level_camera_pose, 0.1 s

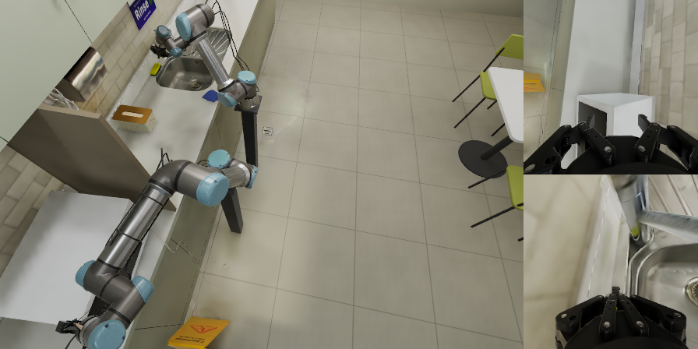R -763 1224 1679, -44 84 33, 88 47 -3, 0. L -594 975 -27, -69 72 7, -72 -69 6, 88. Camera 1293, 0 87 49, 100 0 0
R309806670456584533588547497000 L352744243431572507428431506088

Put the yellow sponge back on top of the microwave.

R308808674458582539589545500000
